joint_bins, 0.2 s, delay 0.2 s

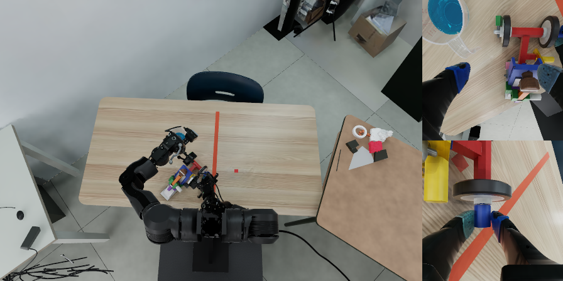R joints 8 2 -69 58 -23 -35 -36, 254 32 33, 81 10 -58, 54 -54 65, 17. L joints -57 -38 69 82 -62 -3 77, 327 136 165, 11 -7 -99, -69 -72 -3, 78. Camera -41 -6 1324, 35 1 -94, 2 -100 -1

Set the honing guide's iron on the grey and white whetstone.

128 128 128 127 128 127 129 90 128 128 128 128 128 128 128 218
